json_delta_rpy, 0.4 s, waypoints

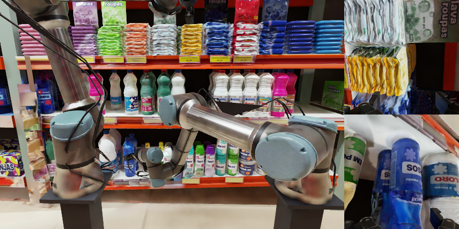R 562 318 -247, 75 57 -34, -62 78 -5, 77. L 448 -25 514, 96 -17 -24, 24 -4 97, 87. Camera -582 26 279, 97 4 -23, 4 -100 0

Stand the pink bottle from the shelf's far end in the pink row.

{"right": {"position": {"x": -41.4, "y": -32.2, "z": 1.0}, "rotation": {"roll": 0.2, "pitch": -0.1, "yaw": 0.0}}, "left": {"position": {"x": 0.0, "y": 0.0, "z": 0.1}, "grip": 1.00}}
